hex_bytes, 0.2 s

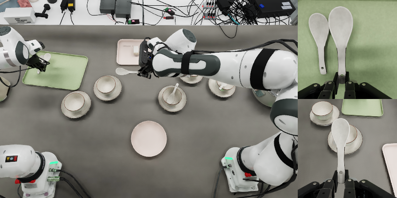R -21 812 491, -54 84 3, 3 -1 100, 16. L -647 990 611, -2 100 4, 100 2 -8, 16. Camera 1039, 3 92 39, 100 -3 0

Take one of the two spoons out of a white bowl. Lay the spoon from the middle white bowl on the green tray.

7FA80880180B7F57FEFED7F68098857FD80580CFF6
